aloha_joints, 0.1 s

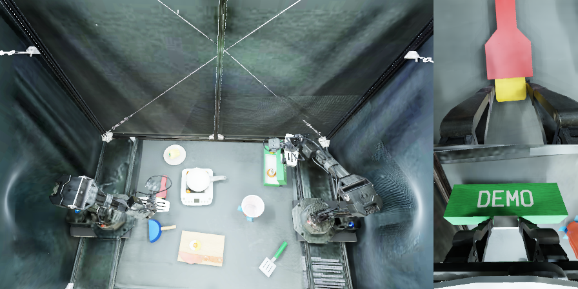R joints -69 -7 31 12 61 -69, 274 -323 131, 1 19 -98, -100 9 0, 40. L joints -4 -5 65 50 38 -129, 86 270 10, 47 -7 -88, -13 -99 1, 35. Camera -206 16 1263, 43 -2 -90, 2 -100 3
[-0.067, -0.082, 1.130, 0.865, 0.671, -2.250, 0.58, -1.203, -0.125, 0.549, 0.215, 1.068, -1.206, 0.65]

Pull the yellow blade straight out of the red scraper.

[-0.067, -0.082, 1.130, 0.865, 0.672, -2.250, 0.00, -1.404, -0.169, 0.643, 0.471, 1.026, -1.516, 0.00]
